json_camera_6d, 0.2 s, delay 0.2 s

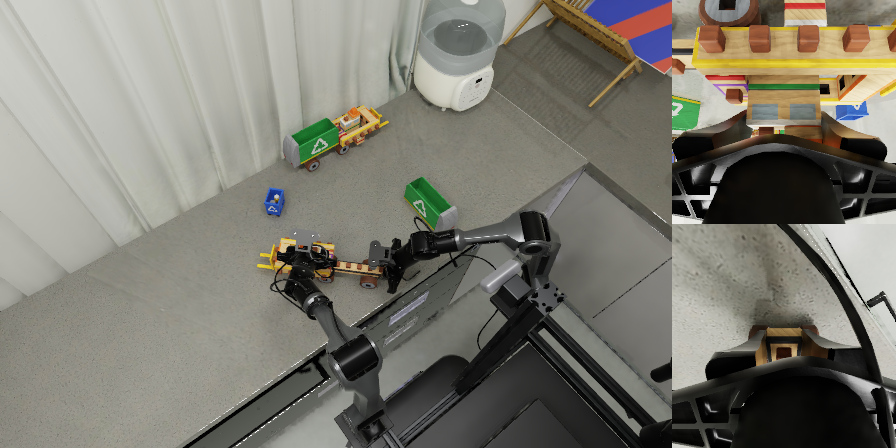R 140 137 1377, -38 44 82, -15 84 -52, 31. L -74 74 1339, 12 -32 94, -99 -12 9, 63. Camera 1302, 0 -52 -85
{"right": {"position": [0.140, 0.137, 1.377], "rotation": [0.915, 0.313, 0.253, -0.146, 0.843, -0.517], "gripper": 0.031}, "left": {"position": [-0.074, 0.074, 1.339], "rotation": [-0.088, 0.940, 0.330, -0.989, -0.123, 0.085], "gripper": 0.063}}

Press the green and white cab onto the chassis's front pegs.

{"right": {"position": [0.139, 0.137, 1.377], "rotation": [0.913, 0.323, 0.249, -0.155, 0.840, -0.521], "gripper": 0.000}, "left": {"position": [-0.066, 0.099, 1.359], "rotation": [-0.140, 0.953, 0.269, -0.984, -0.163, 0.065], "gripper": 0.022}}
